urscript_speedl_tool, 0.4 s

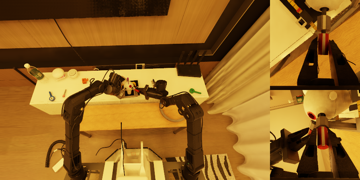R 14 826 413, -88 30 37, 22 95 -24, 15. L -103 820 393, 26 91 33, 79 0 -61, 15. Camera 982, 0 89 45, 100 0 0

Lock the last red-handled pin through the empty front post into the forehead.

speedl(in_tool([0.000, 0.000, -0.001, 0.00, 0.01, 0.00]), a=5) # right
rq_move(255) # right
speedl(in_tool([0.009, 0.000, 0.008, 0.00, 0.00, 0.00]), a=5) # left
rq_move(255) # left
